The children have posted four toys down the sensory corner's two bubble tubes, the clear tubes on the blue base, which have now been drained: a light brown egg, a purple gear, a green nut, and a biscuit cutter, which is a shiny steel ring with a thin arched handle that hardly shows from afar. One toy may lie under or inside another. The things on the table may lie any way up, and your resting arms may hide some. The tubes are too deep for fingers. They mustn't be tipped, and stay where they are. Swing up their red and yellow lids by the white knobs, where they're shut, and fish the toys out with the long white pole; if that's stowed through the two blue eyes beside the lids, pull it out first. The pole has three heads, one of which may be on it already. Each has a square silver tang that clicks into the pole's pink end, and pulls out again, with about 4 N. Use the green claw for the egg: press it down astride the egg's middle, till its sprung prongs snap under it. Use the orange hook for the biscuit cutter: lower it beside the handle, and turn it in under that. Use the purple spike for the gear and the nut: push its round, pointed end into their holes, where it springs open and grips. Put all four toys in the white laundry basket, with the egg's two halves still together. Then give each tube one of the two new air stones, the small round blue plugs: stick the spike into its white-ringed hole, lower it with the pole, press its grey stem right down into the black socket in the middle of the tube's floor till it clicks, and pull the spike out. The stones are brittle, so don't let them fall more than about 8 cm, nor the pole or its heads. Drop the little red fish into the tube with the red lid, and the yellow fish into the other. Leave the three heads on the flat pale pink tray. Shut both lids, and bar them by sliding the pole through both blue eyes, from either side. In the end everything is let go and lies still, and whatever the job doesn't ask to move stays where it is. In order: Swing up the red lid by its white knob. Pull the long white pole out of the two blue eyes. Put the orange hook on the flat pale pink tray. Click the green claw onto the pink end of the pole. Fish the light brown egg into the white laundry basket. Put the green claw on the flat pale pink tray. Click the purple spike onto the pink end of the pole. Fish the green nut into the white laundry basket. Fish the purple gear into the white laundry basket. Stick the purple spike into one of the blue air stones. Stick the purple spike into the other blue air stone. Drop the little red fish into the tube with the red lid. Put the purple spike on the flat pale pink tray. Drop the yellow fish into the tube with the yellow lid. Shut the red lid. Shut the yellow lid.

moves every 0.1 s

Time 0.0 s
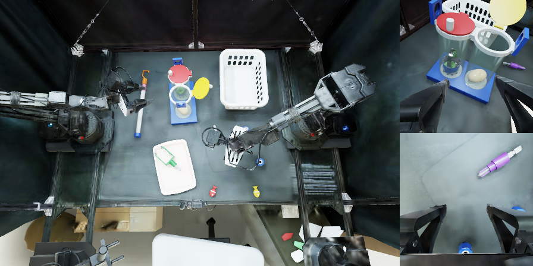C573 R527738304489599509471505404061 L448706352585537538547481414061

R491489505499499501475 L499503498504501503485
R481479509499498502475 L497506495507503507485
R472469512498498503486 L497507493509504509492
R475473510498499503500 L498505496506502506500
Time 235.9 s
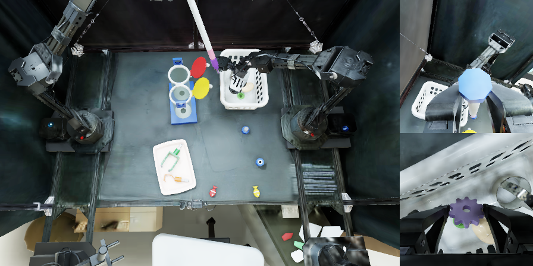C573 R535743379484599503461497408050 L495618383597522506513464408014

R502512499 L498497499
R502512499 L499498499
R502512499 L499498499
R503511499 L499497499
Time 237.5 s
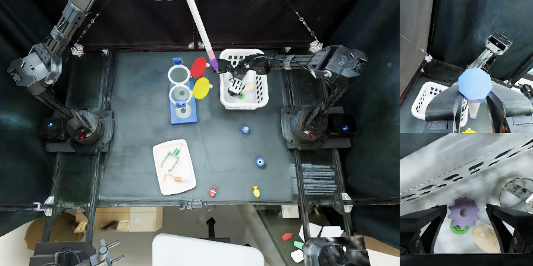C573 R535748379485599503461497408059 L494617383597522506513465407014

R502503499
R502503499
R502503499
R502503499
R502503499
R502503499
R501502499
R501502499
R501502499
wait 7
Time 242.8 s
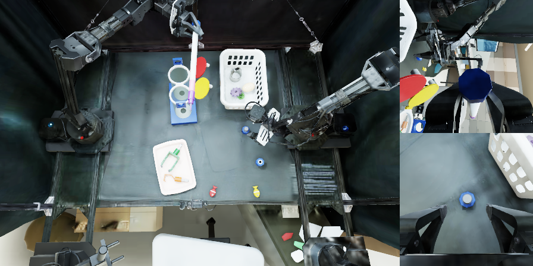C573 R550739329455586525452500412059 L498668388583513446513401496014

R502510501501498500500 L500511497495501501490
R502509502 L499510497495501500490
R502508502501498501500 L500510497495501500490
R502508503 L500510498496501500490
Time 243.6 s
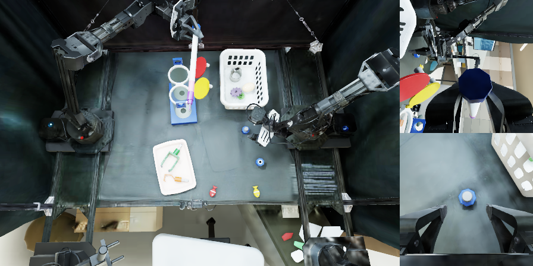C573 R551743329453585523453498412059 L498671387582510444513401501014

R501502502 L500506498
R501502502 L500505498
R501502501 L500505499
R501502502 L500505498
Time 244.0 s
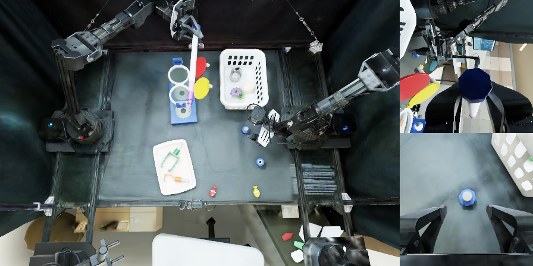C573 R551743329453585523453498412059 L498671387582510444513401501014

R501502502 L500505498
R501502502 L500505498
R501502502 L500504499
R501502502 L500505498
R501501502 L500506498
R501501503 L499505499
R501501502 L500505498
R501501502 L500505499
R501501502 L499506499
R501501502 L500505498
R496508505 L500505498
R492514508 L500505498
R491515508 L500506499
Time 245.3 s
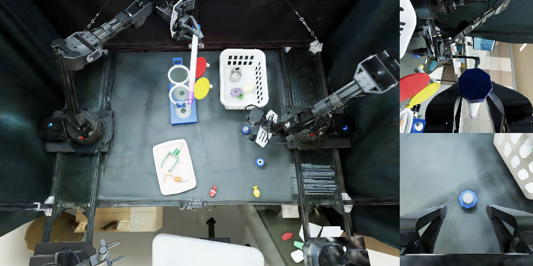C573 R549746329453585523454499411059 L498671387582510444513401501014

R493511507 L500505498
R495509505 L500505498
R495508504 L500505498
R495508504 L499505499
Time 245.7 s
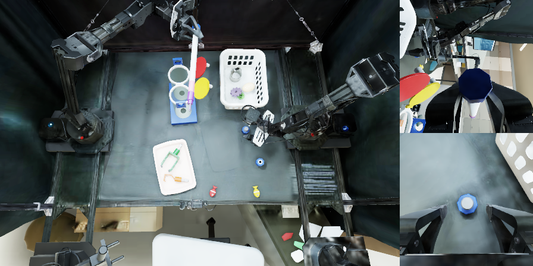C573 R548749330453585523454499411059 L498671387582510444513401501014

R496505504 L500506498
R496504504 L500505498
R495504503 L500505499
R495505503 L500505498
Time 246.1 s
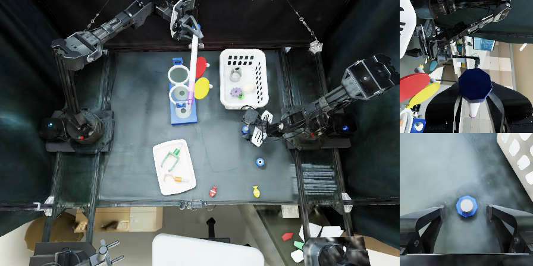C573 R547751331454585524455500411059 L498671387582510444513401501014

R494505503 L500505498
R494503503 L499505499
R495500502500501501460 L500505498
R495498501500501501460 L500505498
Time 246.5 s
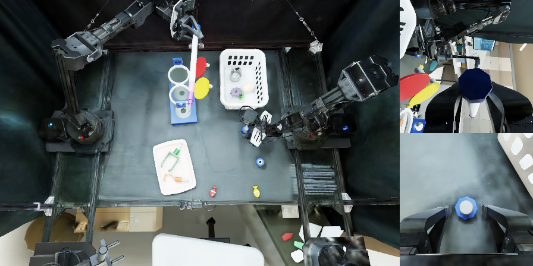C573 R546753332454585524455500411040 L498671387582510444513401501014

R496498501500501501460 L500505498
R496498501500501501467 L500505499
R496499501500501501467 L500505498
R496498501500501501467 L500505498
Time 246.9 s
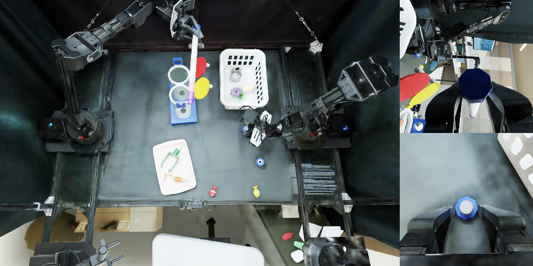C573 R546753331454585524454500411034 L498671387582510444513401501014

R496498500 L500505498
R496499501 L499505499
R496498501 L500506499
R496499501 L500504498
R496499501 L500504498
R496499501 L500502498
R497499501 L499503499
R496498501 L500502498
R496498501 L500504498
R496498501 L500504498
R496498500 L500504498
R497499501 L499503498
R496499500 L500503498
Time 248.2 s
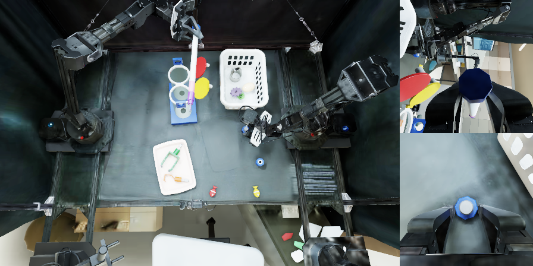C573 R546753331454585524454500411033 L498671387582510444513401502014

R496498501 L500503498
R497499501 L500502499
R496498501 L500503499
R496498500 L500502499
R496498501 L499502499
R496498500 L500502498
R496498501 L499502499
R496498500 L500502499
R496498501 L500502499
R496498501 L499502499
R497498501
R497498501
R496499500
R496498500
R497499500
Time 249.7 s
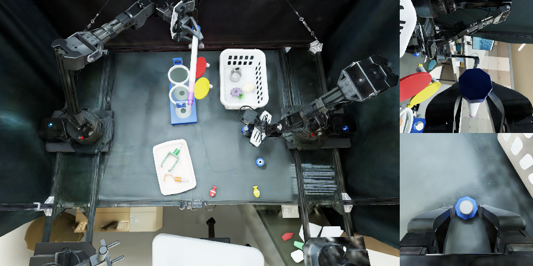C573 R546753331454585524454500411033 L498672387582510444513401502014

R496498501
R496498501
R496498501
R497499501
R495483499
R492468498
R492452495501501502490
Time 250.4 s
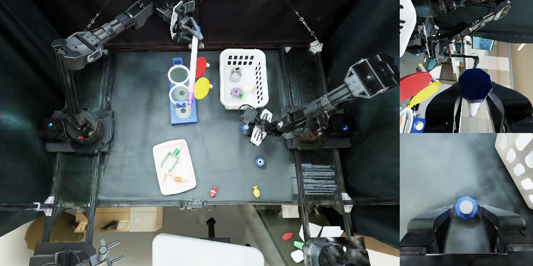C573 R546747332454585525455502411033 L498672387582509444513401503014

R494444492502502501490
R485447488508500498490
R475451487514498497490
R467455486519496496490
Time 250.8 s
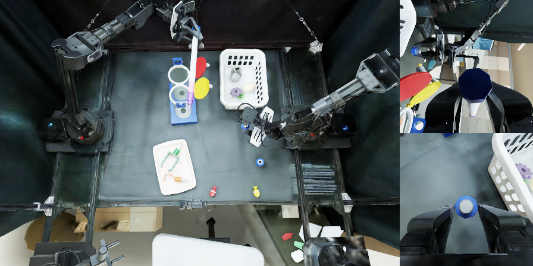C573 R541730329456583536457516411034 L498672387582509444513401503014

R465457487521496495490
R464458488521495495490
R463457489521495495490
R464457489522496495490
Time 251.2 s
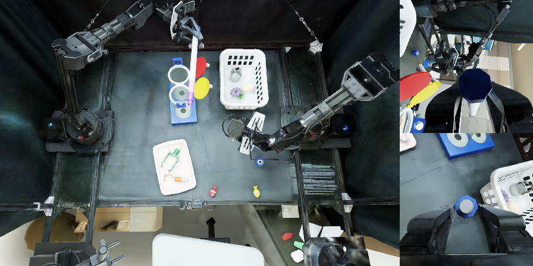C573 R530717324460574554465542416034 L498672387582509444513401503014

R464456488522495496490
R464456488521496496490
R464455488521495496490
R464455489521495497490
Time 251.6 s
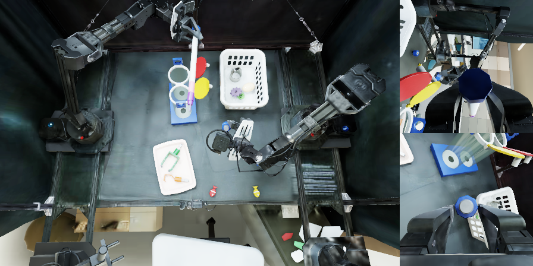C573 R519704320461560570476566429034 L498672387582509444513401503014

R464454489521495497490
R465453489521496497490
R466452489521496498490
R467452489521496498490
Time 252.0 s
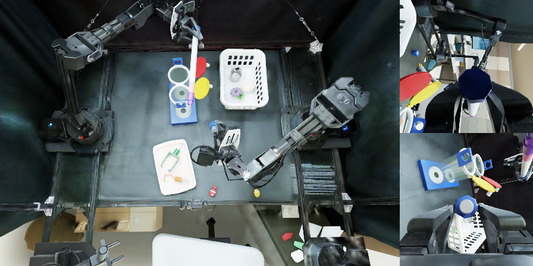C573 R508691316460542581486585449034 L498672387582509444513401503014

R467452490521495498490
R467451489521495498490
R468449490521495498490
R468449491520495499490
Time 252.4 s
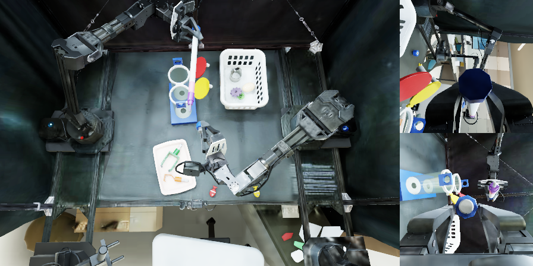C573 R496678312456522587496596474034 L498672387582509444513401503014

R469448493520495499490
R478461502514497501490
R489472510507499503490
R495479514503501504490
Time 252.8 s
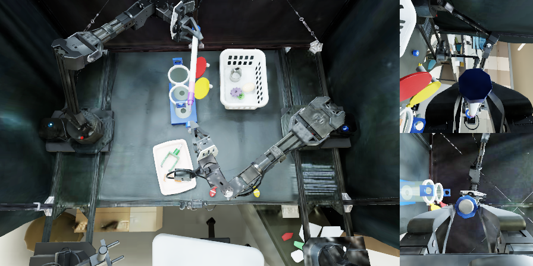C573 R490670310452509587501600490034 L498672387582509444513401503014

R497482514502501504490
R498483513502500504490
R499484512501500503490
R500484513501500503490
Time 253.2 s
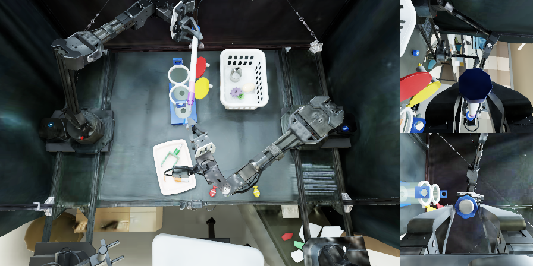C573 R488669312451506587501600493034 L498672387582509444513401503014

R501483514501501503490
R502482512501501504490
R503481510500501504490
R503481508499501504490
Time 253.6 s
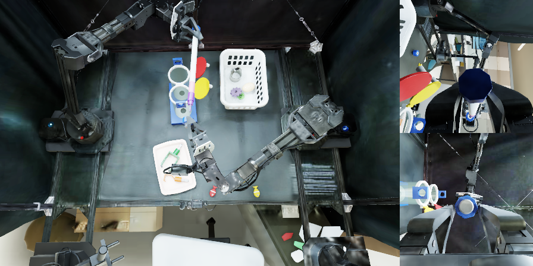C573 R487669313452505587502600495034 L498672387582509444513401503014

R503482508499501504490
R504482508499501505490
R503482507499500505490
R504482508499501505490
R504482508499501505490
R504482508499501505490
R504482508499501505490
R504481509498501505490
R504481509498501505490
R504482508499501505490
R504482508499501505490
R505482510498501505490
R507481514498501505490
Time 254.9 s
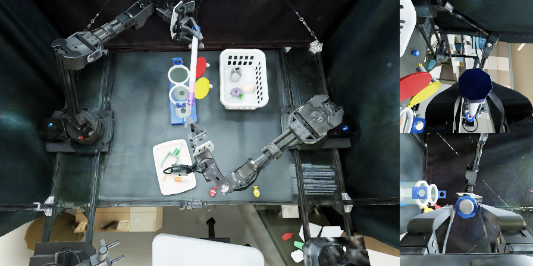C573 R487669314451505587502600496034 L498672387582509444513401503014

R508481515497501505490
R508481515497501505490
R507482514497501505490
R507482514497501505490
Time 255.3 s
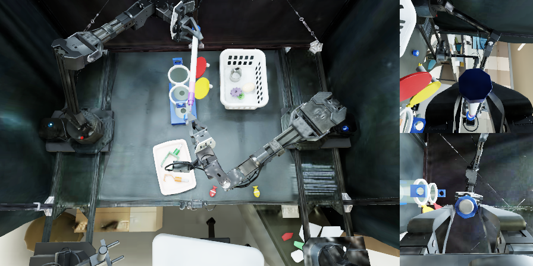C573 R488669316451506587503600495034 L498672387582509444513401503014

R507481513497501505490
R506482511497501505490
R505482509498501505490
R505482508498501505490
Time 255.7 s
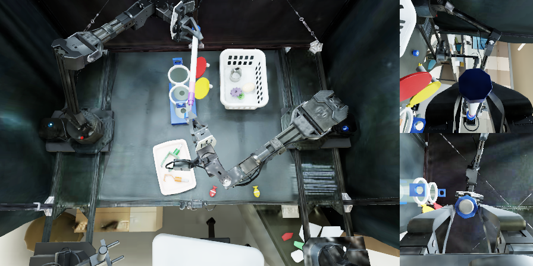C573 R488669317451507587503600494034 L498672387582509444513401503014

R505483508498502505490
R505482508498502505490
R504483508498501505490
R504483508498501505490
R504482508498501505490
R504483508498501505490
R504482508498501505490
R504482508498501505490
R504483508498501505490
R504483508498501505490
R505482508498501505490
R505482508498501505490
R504483508498501505490
R504483508498501505490
R504483508498501505490 L499501498
R504483508498501505490 L498502496
R504483508498501505490 L498501493
R504483508498501505490 L498498491
R505482508498501505490 L499495489
